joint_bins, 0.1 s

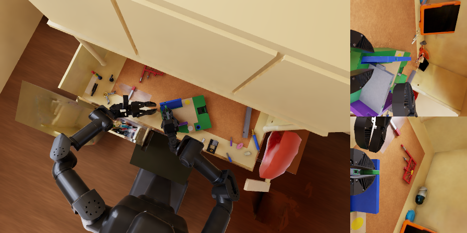R joints -58 -17 66 -101 -78 40 -44, 535 144 137, 70 51 -50, 59 -81 1, 9. L joints -51 66 -76 -84 81 -4 -40, 531 225 73, 48 -84 -24, -77 -54 35, 29. Camera 413 46 1126, 11 4 -99, 38 -93 0

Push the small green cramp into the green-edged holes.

128 128 128 128 128 128 128 0 128 127 128 129 128 129 128 80
